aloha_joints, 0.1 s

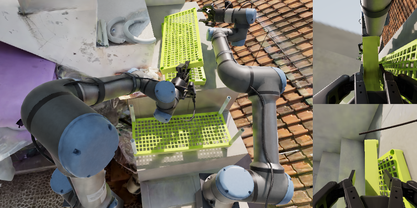R joints -92 -155 -32 -22 144 56, 962 -267 398, 55 78 -30, -5 -33 -94, 60. L joints -126 -104 -109 -141 259 -108, 522 -165 384, 91 -41 9, -5 -32 -95, 32. Camera -153 -29 1019, 57 2 -82, 3 -100 0
[-2.192, -1.821, -1.907, -2.462, 4.518, -1.887, 0.36, -1.609, -2.710, -0.560, -0.384, 2.510, 0.980, 0.69]

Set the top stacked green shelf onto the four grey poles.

[-2.192, -1.821, -1.907, -2.462, 4.518, -1.887, 0.00, -1.602, -2.728, -0.544, -0.385, 2.504, 0.986, 0.69]
